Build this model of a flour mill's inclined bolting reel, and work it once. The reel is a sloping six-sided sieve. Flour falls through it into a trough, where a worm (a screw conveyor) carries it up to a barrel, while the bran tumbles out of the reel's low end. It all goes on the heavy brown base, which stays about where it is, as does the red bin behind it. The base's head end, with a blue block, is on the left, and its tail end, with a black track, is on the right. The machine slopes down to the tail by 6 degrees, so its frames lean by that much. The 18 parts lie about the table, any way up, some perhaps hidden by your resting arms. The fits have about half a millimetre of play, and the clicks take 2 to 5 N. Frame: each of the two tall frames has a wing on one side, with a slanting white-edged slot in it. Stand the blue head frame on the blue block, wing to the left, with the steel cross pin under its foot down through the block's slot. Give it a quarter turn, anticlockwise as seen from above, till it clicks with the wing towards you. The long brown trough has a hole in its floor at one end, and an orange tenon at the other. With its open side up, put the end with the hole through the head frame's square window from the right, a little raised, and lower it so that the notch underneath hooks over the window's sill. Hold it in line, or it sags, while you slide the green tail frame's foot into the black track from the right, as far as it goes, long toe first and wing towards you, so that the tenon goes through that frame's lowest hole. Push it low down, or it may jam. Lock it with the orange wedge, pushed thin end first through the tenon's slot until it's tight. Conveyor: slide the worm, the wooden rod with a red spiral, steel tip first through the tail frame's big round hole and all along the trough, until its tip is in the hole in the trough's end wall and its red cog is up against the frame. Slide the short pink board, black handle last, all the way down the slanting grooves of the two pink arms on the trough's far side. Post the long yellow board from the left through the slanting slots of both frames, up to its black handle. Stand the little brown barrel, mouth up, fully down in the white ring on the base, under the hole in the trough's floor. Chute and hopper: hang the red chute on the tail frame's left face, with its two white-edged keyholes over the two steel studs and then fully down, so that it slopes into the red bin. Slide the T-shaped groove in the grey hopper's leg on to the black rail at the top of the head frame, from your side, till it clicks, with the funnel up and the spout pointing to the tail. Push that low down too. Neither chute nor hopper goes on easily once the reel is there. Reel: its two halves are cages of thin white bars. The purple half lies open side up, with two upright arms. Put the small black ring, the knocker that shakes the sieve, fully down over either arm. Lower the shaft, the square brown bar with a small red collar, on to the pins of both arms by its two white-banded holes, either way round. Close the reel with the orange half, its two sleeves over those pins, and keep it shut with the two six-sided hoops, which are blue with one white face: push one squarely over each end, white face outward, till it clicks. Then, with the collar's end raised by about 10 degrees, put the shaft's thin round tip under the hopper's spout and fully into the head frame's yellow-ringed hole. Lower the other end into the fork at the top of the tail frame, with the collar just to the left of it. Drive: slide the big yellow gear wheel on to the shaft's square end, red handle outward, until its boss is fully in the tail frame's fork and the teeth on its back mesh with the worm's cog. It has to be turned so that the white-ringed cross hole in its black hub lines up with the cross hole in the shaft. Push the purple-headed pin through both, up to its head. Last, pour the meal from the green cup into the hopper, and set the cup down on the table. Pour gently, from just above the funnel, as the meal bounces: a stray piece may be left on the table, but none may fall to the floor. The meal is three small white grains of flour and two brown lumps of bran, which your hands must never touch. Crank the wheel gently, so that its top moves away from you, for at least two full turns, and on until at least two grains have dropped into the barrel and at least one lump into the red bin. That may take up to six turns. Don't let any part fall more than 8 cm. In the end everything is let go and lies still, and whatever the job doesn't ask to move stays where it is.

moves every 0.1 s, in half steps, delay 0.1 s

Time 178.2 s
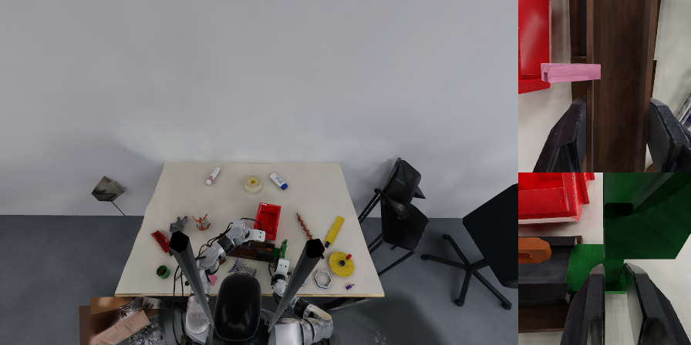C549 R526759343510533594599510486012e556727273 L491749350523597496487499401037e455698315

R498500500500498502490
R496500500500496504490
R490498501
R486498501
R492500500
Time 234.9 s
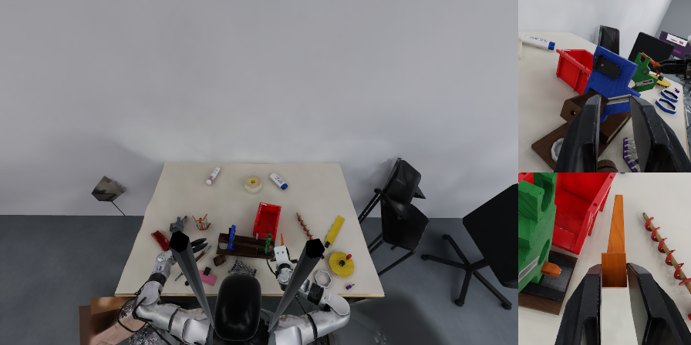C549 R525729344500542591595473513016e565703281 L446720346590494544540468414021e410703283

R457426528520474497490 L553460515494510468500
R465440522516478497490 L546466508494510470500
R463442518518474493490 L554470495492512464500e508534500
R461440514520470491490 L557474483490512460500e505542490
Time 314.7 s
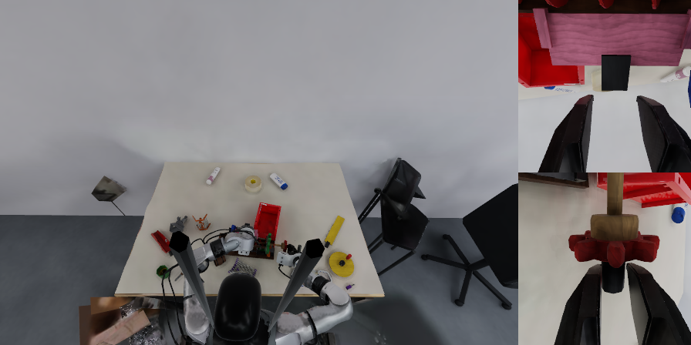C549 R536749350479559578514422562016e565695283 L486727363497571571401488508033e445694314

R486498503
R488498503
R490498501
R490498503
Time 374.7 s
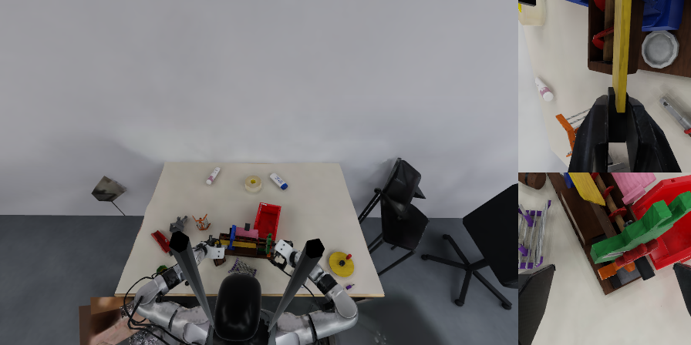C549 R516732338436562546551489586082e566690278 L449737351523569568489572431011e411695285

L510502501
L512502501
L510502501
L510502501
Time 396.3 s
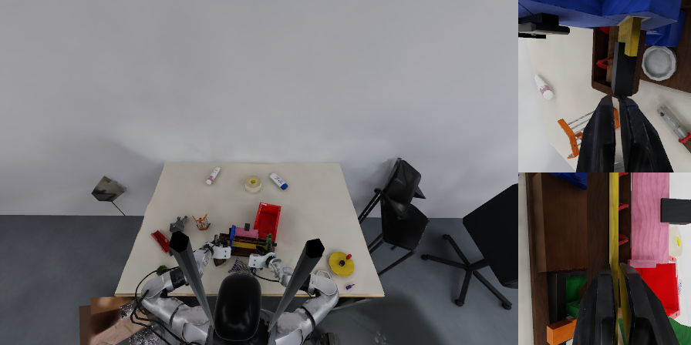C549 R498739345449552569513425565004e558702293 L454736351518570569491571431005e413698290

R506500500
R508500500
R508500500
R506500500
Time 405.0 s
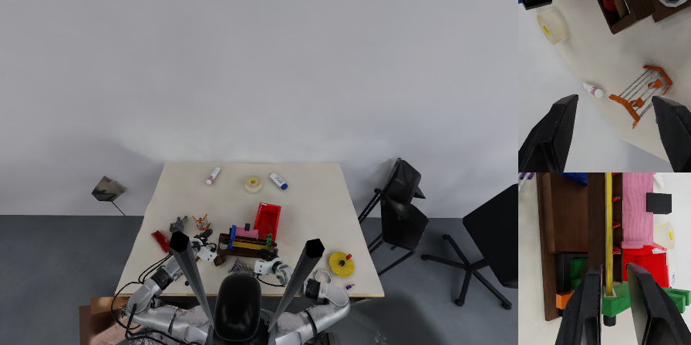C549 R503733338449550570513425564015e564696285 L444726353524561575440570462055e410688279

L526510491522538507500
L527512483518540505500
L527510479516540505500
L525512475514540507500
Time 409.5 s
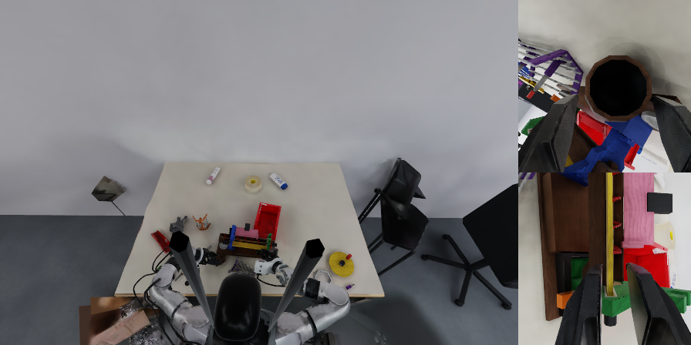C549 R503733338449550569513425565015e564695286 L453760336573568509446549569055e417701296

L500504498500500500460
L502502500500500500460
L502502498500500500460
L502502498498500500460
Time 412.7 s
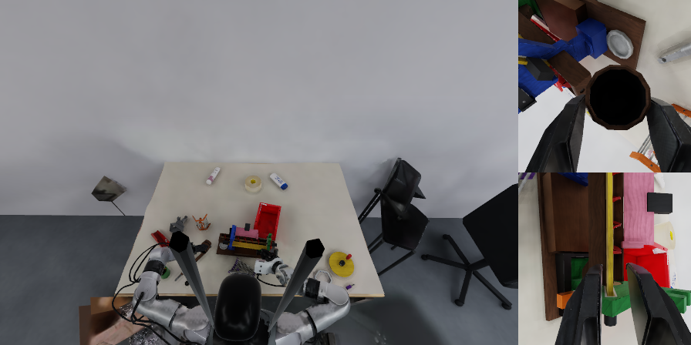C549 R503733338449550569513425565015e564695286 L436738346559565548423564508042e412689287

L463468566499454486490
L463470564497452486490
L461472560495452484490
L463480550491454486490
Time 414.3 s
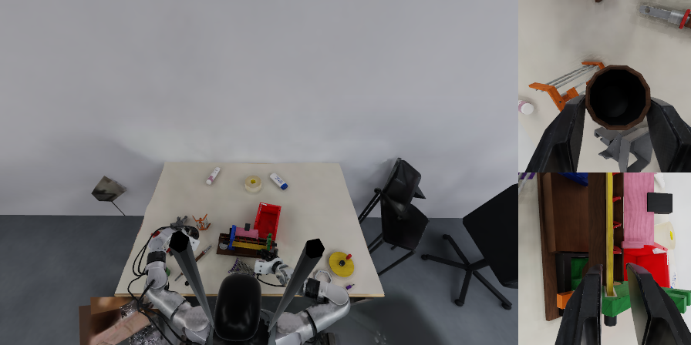C549 R503733338449550569513425565015e563695286 L425739356529587540461549422042e417692295

L535528480469476472490
L539526480468476470490
L541526480470476467490
L541524480470476467490e496522496
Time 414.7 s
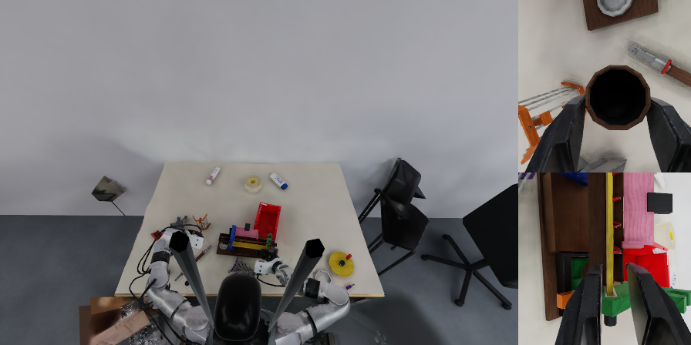C549 R503733338449550569513425565015e563695286 L431743353539588529481539410042e417695296

L541522480470476469490
L543516482472476469490
L543514480473476471490
L541524472467476472490
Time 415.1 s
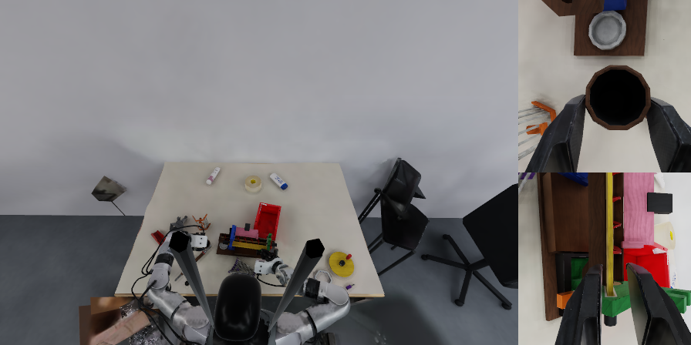C549 R503733338449550569513425565015e563695286 L439747349550584521499524403042e416697295

L539524470467478474490
L525516479477484483490
L523516483479488487490
L523518487481488489490
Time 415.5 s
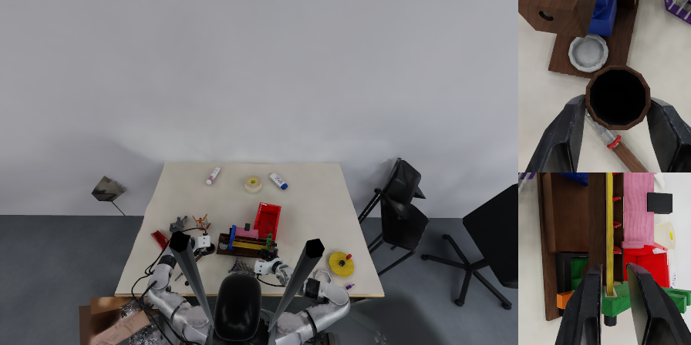C549 R503733338449550569513425565016e563695286 L445750345558580514512509401042e416699295

L519518487481488489490
L516514497488492495490
L510510505494496498490
L509510510
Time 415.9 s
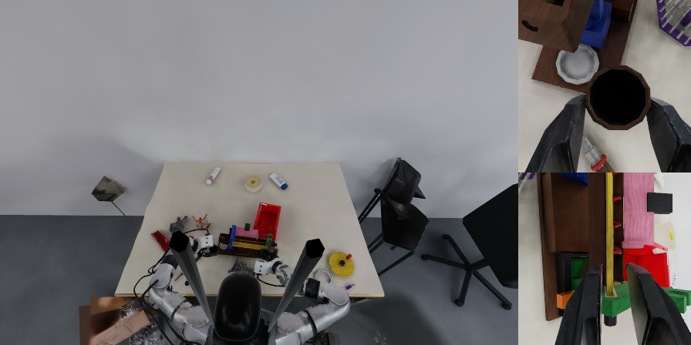C549 R503733338449550569513425565016e563695286 L449752345561578511516501401042e417700296

L505506514
L505506514
L505506514
L500504508
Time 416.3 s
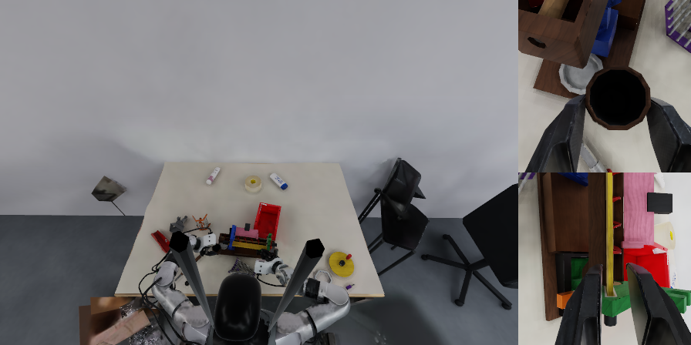C549 R503733338449550569513425565016e563695286 L450753347562578512517501401042e419701298

L498504504
L494502500
L494502500
L496502500
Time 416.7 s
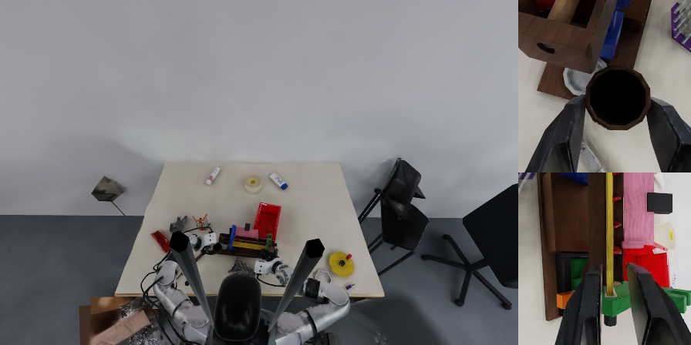C549 R503733338449550569513425565016e563695286 L451753348562578512517501402042e419702299

L496502500
hold
hold
hold
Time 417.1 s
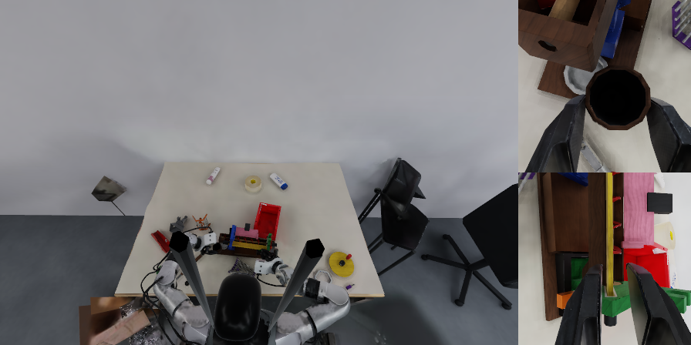C549 R503733338449550569513425565016e563695286 L450753348561578512517501402042e420702299

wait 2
L509502512
L515502523
L522502531498500498490
L514502529
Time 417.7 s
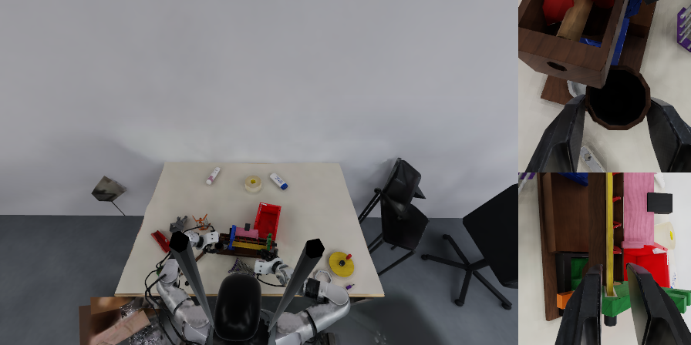C549 R503733338449550569513425565016e563695286 L453754351561578510516500401042e423703302

L509502524
L505498520
L507498518
L507498512
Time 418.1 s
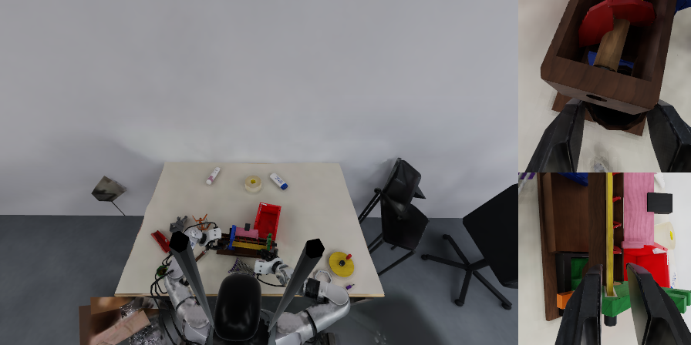C549 R503733338449550569513425565016e563695286 L455754354561578510517499401042e427705305

L505502510
L505502510
L504506508
L500506504
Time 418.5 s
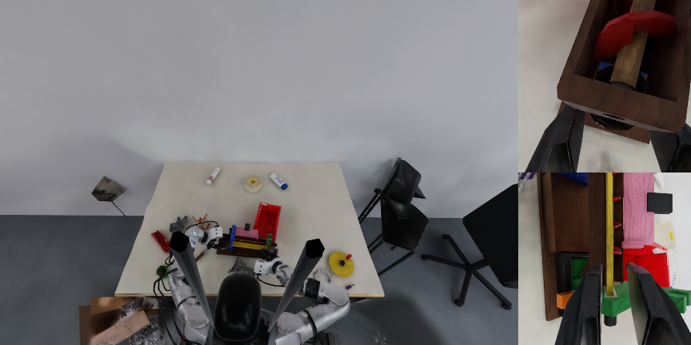C549 R503733338449550569513425565016e563695286 L456755356561578510517500402042e429706306

L498508502
L500512500
L498510498
L498508498
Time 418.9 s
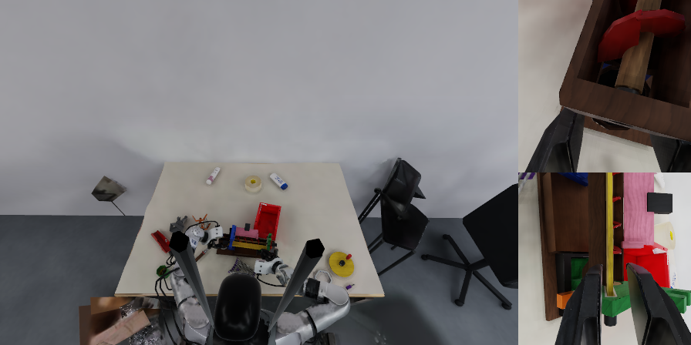C549 R503733338449550569513425565016e563695286 L456756356562578510517500401042e430706307

L498504500
L498504500
L498504500
L498504500
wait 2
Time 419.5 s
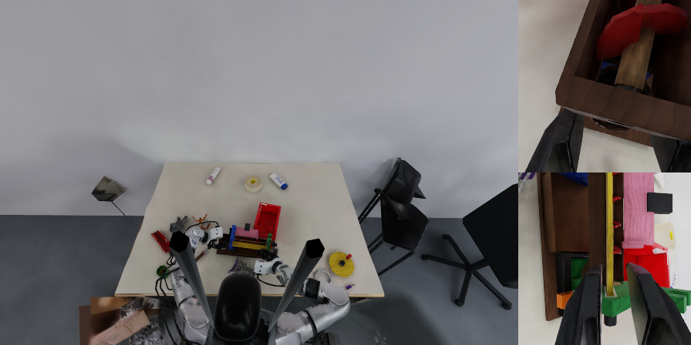C549 R503733338449550569513425565016e563695286 L456756356562578510516500401042e431707307

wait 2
L498502500
L498500500
L498502500500500500514
L498502500500500500512
L498500500500500500510
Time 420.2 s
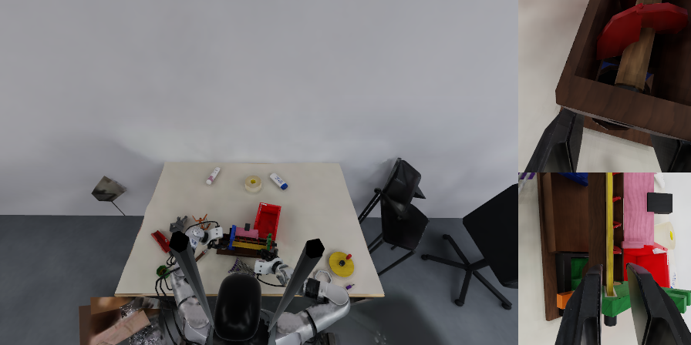C549 R503733338449550569513425565016e563695286 L456757356561578511518500402052e431707307

L502498496
L502498498
hold
hold
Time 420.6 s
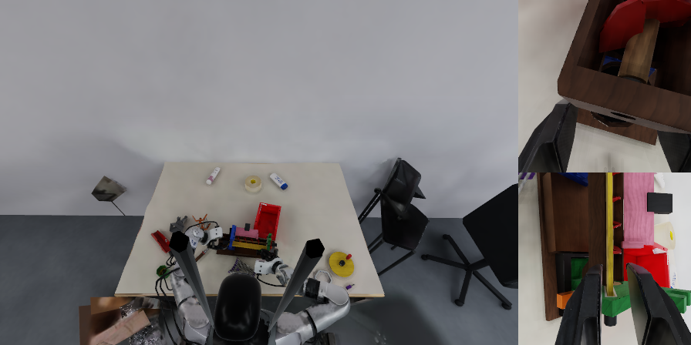C549 R503733338449550569513425565016e563695286 L456757356562578511517500401053e430706307

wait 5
L488480499
L476462495
L468450494
L470450492
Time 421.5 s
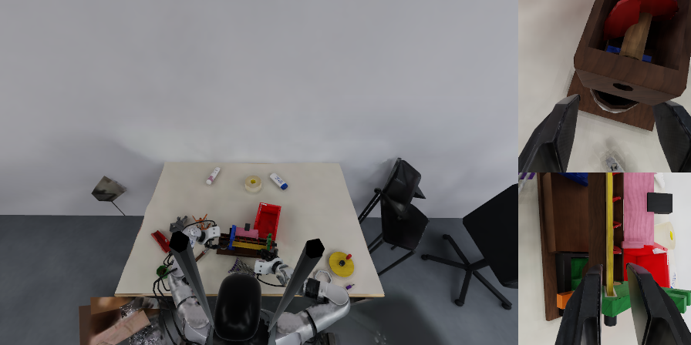C549 R503733338449550569513425565016e563695286 L451752356561579511517501401053e428704305

L455462482500506508500
L439472473503510520500
L445486475503512522500
L442496469503514528470
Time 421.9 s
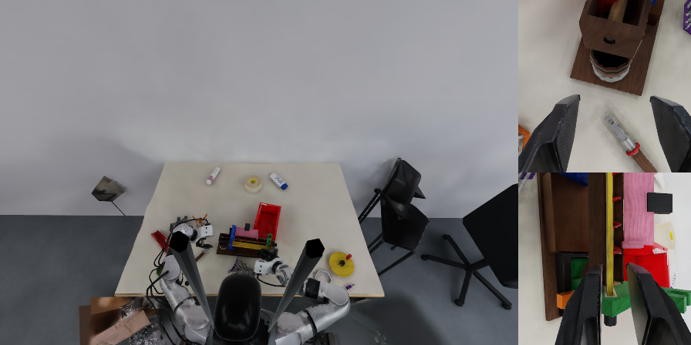C549 R503733338449550569513425565016e563695286 L442746352554583510514503401053e423699302

L438502467502516532470
L447502475501512526482
L449508477501514528500
L443512475502516534500
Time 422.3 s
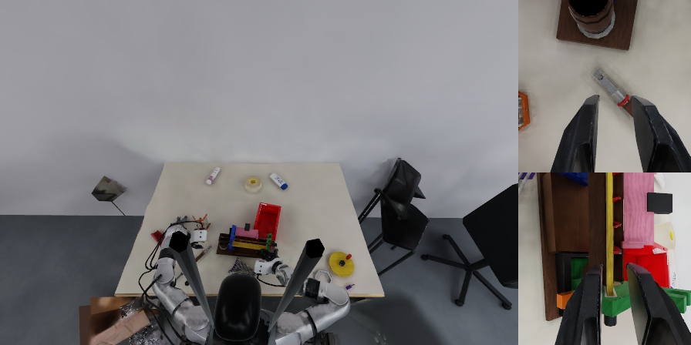C549 R503733338449550569513425565016e563695286 L433746348541591507504506400024e419696299

L435520475502520540500
L439528481500522540500
L443532489500524540500
L444532495500522542500
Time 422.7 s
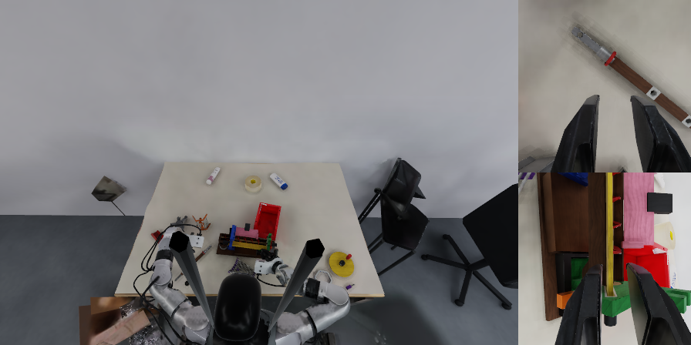C549 R503733338449550569513425565016e563695286 L423750344520598503489505401024e419695298

L444522501502524540500
L442514503502526540500
L440500507504526538500
L440492509506528538500
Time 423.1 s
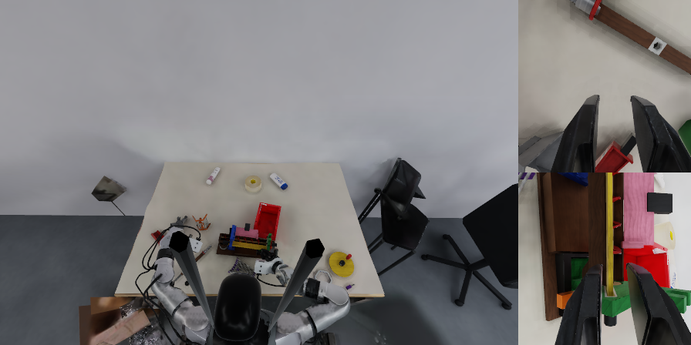C549 R503733338449550569513425565016e563695286 L414752345498600503473502404024e420695300

L438482509506528538500
L438476509504528538500
L438478503500526538500
L440486497498524540500
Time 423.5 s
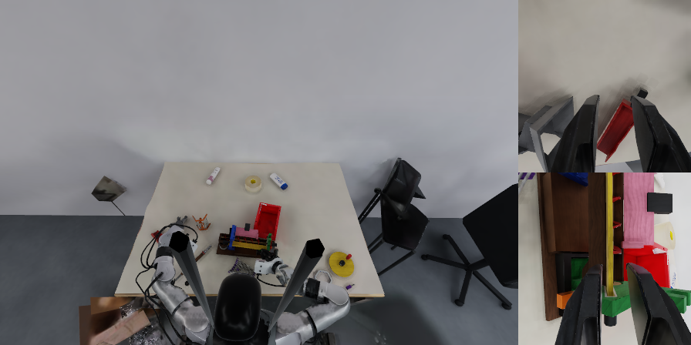C549 R503733338449550569513425565016e563695286 L404748347478597509456498410024e420693300

L447500489494524540500
L451510486492524542500
L463522486494524540500
L471526487498522536500
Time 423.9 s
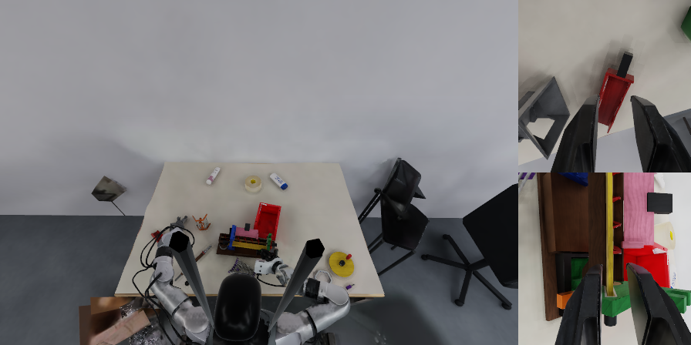C549 R503733338449550569513425565016e563695286 L397749346458590511444484418024e420692299

L481522489499516526500
L490520491499514520500
L496518492501512514500
L498518492501512512500
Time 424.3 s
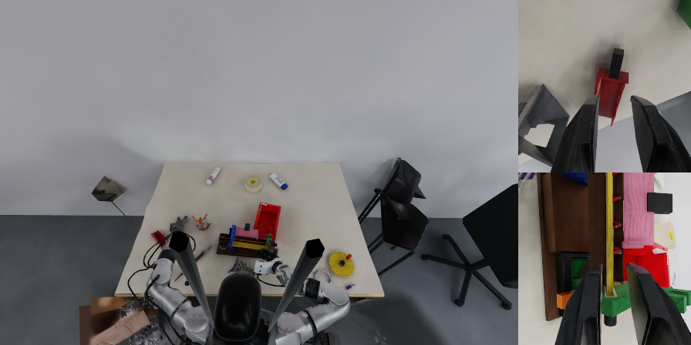C549 R503733338449550569513425565016e563695286 L396752344449584516439477424024e418692297

L500518492503510512500
L500516492503510512500
L498516492503510512500
L498512494500508508500
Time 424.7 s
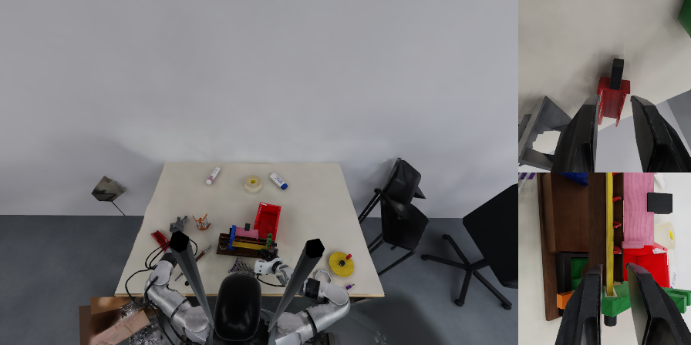C549 R503733338449550569513425565016e563695286 L397755343445581520435474428024e417692296

L496508496500504504500
L494504496
L492502496
L492502496
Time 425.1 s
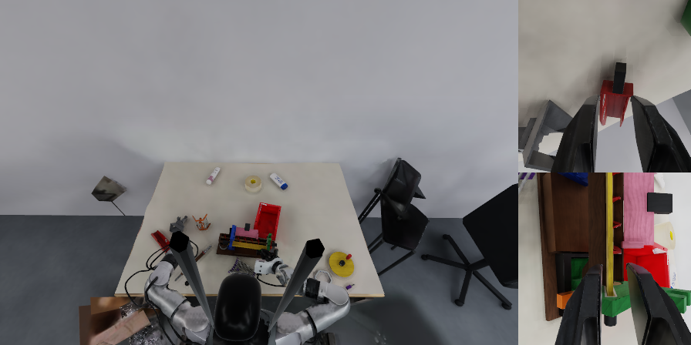C549 R503733338449550569513425565016e563695286 L397756343445581522434474430024e417693295

L494502496
L494502498
hold
hold
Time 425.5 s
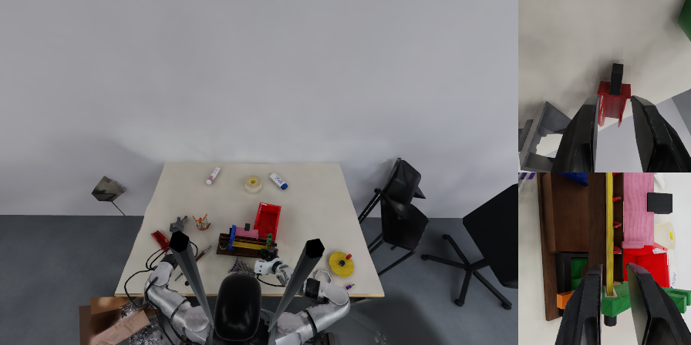C549 R503733338449550569513425565016e563695286 L396756343444580521434473430024e417693296

hold
hold
L494510502491498510500
L488522505483496521500
L478530505483496521500
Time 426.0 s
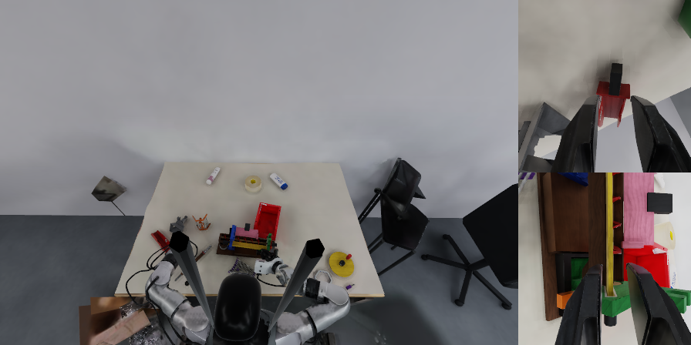C549 R503733338449550569513425565016e563695286 L396758344441579518436467431024e418695297

L466528502489494515500
L468522502496496508500
L474518501
L484508501
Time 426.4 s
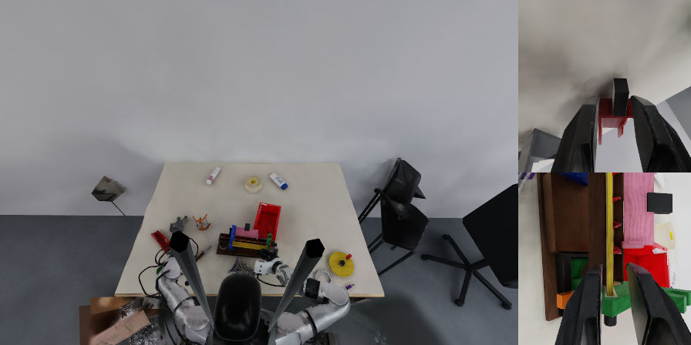C549 R503733338449550569513425565016e563695286 L392763344436575513440461431024e422699302

L492502500
L496500498498500500476
L498500498498500500476
L498500498498500500489
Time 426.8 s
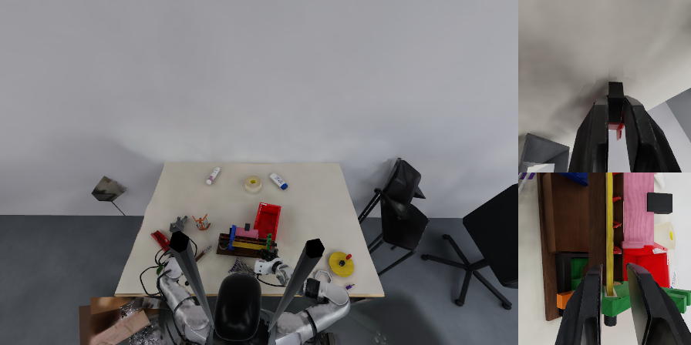C549 R503733338449550569513425565016e563695286 L391763344436575513440461431009e423700302

L500500498498500500491
L500500498498500500491
L500500500498500500490
L502490500
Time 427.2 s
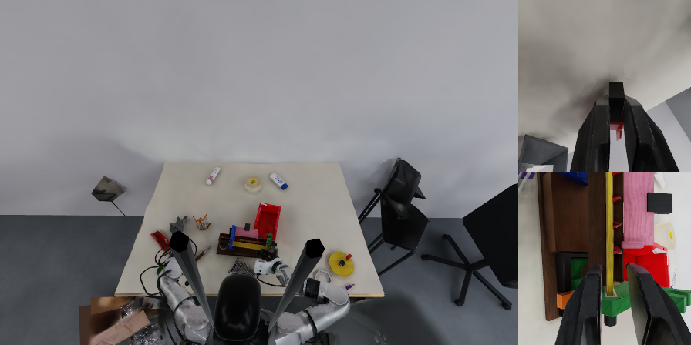C549 R503733338449550569513425565016e563695286 L391763344435575513440460431009e423700302

L502480500
L500468500
L498460500
L500472500
